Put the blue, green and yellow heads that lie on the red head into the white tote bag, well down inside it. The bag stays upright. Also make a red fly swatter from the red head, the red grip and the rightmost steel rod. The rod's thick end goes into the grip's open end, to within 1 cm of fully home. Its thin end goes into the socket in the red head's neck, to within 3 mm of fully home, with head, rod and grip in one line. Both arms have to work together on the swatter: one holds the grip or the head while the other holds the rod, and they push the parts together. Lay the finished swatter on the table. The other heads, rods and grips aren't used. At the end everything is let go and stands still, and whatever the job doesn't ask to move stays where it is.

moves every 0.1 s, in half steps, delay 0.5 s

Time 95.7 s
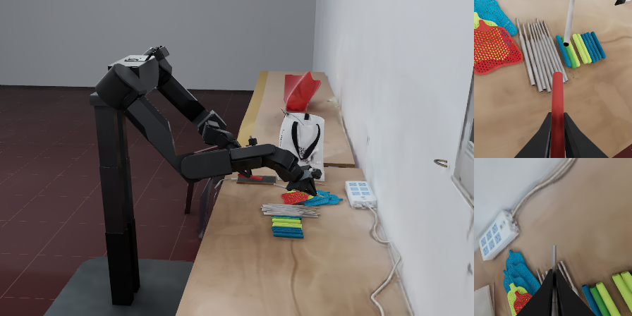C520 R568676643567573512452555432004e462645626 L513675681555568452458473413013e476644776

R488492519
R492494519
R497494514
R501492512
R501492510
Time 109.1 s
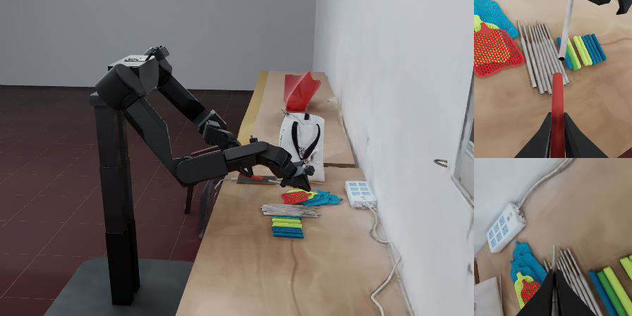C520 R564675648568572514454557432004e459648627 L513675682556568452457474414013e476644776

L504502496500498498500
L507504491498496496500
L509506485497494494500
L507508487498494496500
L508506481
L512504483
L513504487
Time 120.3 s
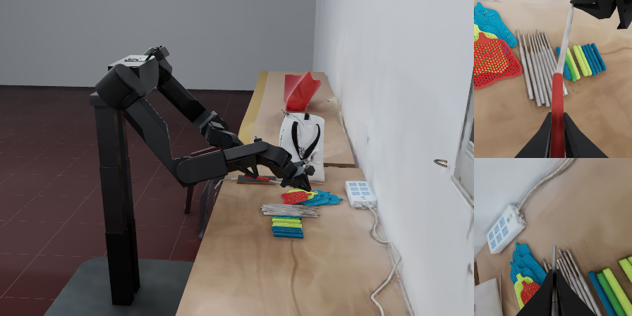C520 R565675648568572513454557432004e459648627 L519674678559565452459473413013e477644772

R500498504 L514504499502508500500
R500498504 L519504504502506498500
L521504506502506498500
L521504504502506500500
L521504504502506500500
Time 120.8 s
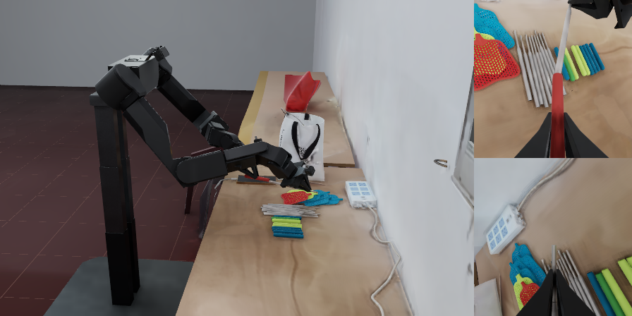C520 R565675647568572513453556432004e459648627 L519674677557565450456473415013e477644773

L522504504502506498500
R500498504 L522502504502506498500
R500498504 L522502504502506500500
R500498504 L522502502502504500500
R500498504 L522502502
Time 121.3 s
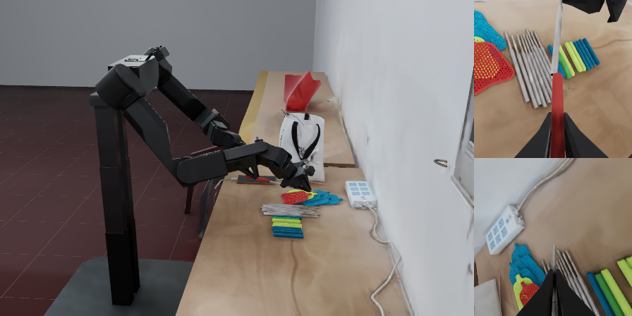C520 R565675647568572513453556432004e459648627 L519675677552565444448473419013e478642776

R498500504 L520502502
R499500506 L520502502
R501498506 L520502502
R501498506 L520502500
R501500506 L518498500
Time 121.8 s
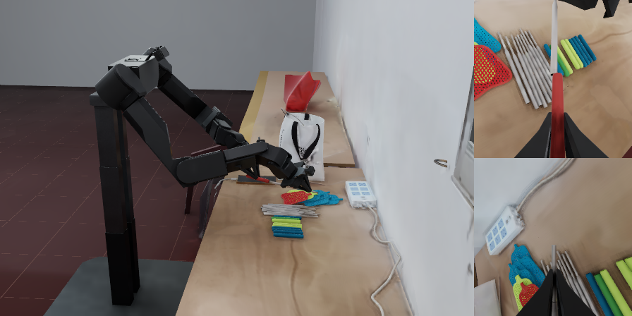C520 R565675646568572512453556432004e459648627 L520675677548565442443473422013e479640778

R499500506 L516496498
R499500506 L516496496
R499500506 L516496496
R499500506 L516496498
R499500506 L516496498
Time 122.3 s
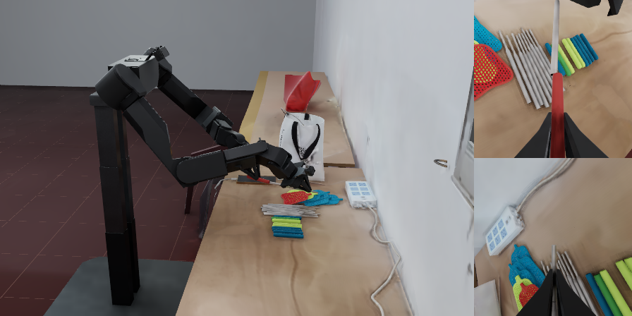C520 R565675646568572512453556432004e459648627 L520676678548566442444473422013e478640778

R499500506 L516494498
R499500506 L514494497
R499500506 L514494497
R499500506 L514494497
R499500506 L504494504
R499500506 L497494508
R499500506 L487500507497488494500
L481508506497476494500
L477506494498486496500
R501500492 L467502471496488500500
R499502492 L470494465494480497500
R499502492 L461500458492490501500
R500502496 L462504462494490503500
L477498472498480498500
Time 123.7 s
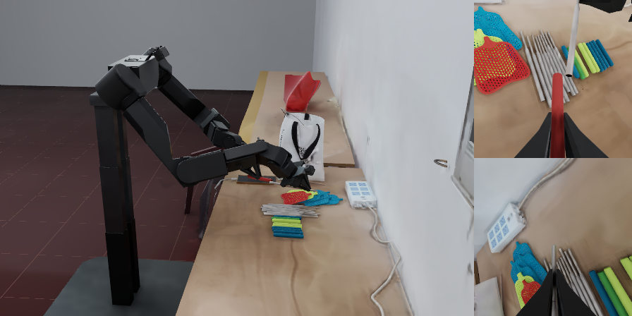C520 R565674648568572514454557432004e459648628 L521678684558565451455476414013e476643777

L476498464496490500500
L476504464496504502500
L493506487498508502500
L499508492500508500500
L504510502
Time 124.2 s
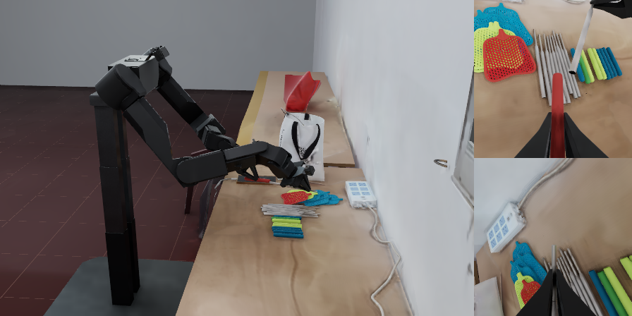C520 R564675648568572514454557432004e459648628 L520677682569563463473476407013e474648771

L505512506
L500508502
L500506500
L500506500
L500506500
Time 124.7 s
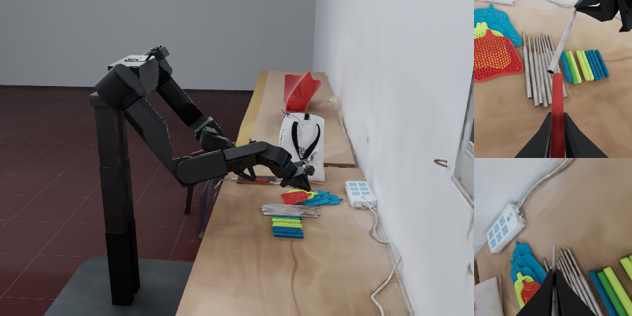C520 R564675648568572514454557432004e459648628 L517677677567562458468473409013e473649767

L500506500
L498504498
hold
hold
hold
L500502500500504502500
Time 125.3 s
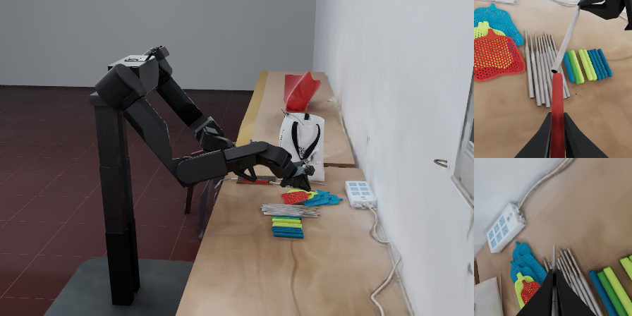C520 R564675648568572514454557432004e459648628 L517677677567562459468474409013e473649767

L500502502500506500500
L503504510500504500500
L506506516502504500500
L503502510
L505498508
L502496502
L502496502
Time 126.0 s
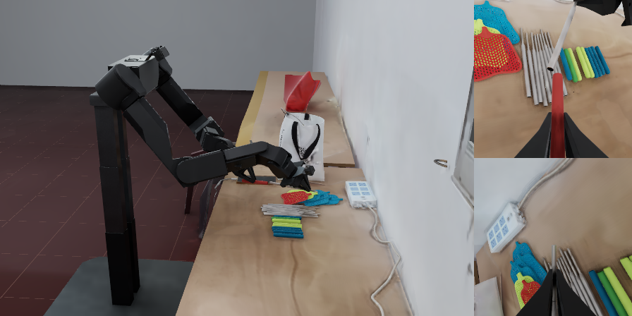C520 R564675648568572514454557432004e459648628 L517678677565563456465473410013e473649768

L502496502
L502496502
L502496502
L502496502
L502496502
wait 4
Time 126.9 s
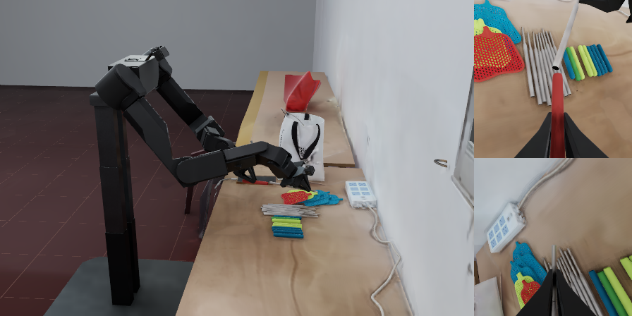C520 R564675648568572514454557432004e459648628 L517679678565563456464474410013e473649769

L502498500
L504496500500502500500
L504496500
L506498501
hold
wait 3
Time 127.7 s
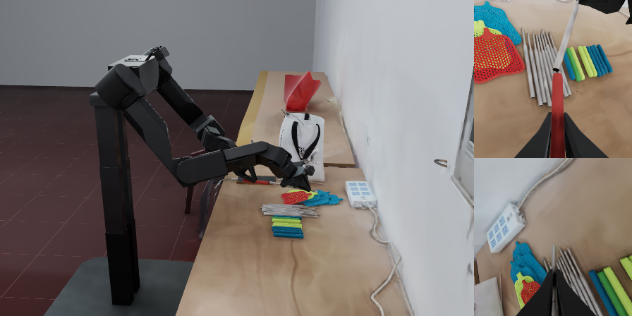C520 R564675648568572514454557432004e459648628 L518678678564563456463474411013e474648770

L504498502498502500500
L508500501
L511500505
L508502499502502500500
L508504499
L508504501
L508504503
